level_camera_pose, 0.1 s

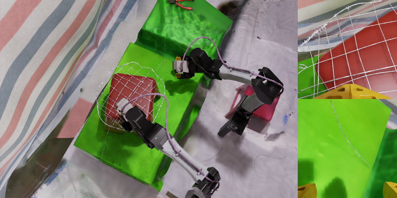R 140 1452 619, -71 66 26, -1 -38 93, 60. L -109 1262 336, -56 61 56, 70 -1 71, 0. Camera 1583, 0 95 30, 100 0 0
R535863405429566526499462593060 L473815334444561556570499571000

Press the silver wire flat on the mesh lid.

L475809326444560557571500570000
